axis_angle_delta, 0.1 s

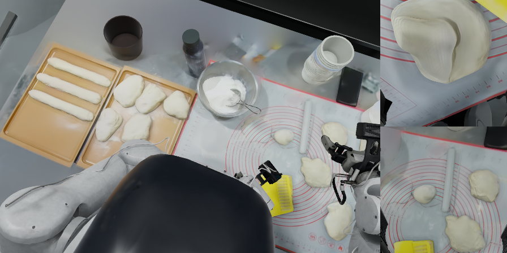R 455 -348 291, 78 21 -59, 25 -97 -2, 120. L 236 -182 49, 10 -11 -99, -55 -83 4, 119. Camera 160 -5 1024, 23 9 -97, 36 -93 0

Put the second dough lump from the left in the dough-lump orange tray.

left position: 0.4 -0.4 -3.6; rotation: 0.88 0.47 0.09 5.5; gripper: 12.0
